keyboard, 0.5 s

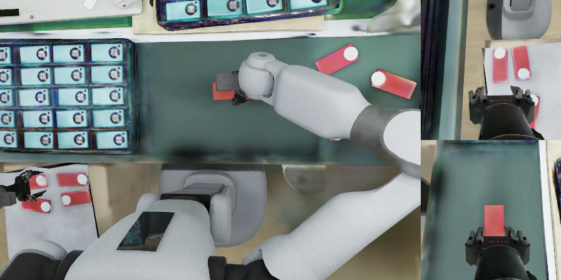R -50 1011 76, -25 97 -2, -3 1 100, 55. L -788 1129 -261, 15 99 5, 7 4 -100, 73. Camera 1215, -12 99 -8, 99 12 0

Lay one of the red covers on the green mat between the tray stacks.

R> a23 f9 w20 l1 x41 L> f7 k1 e1 x1
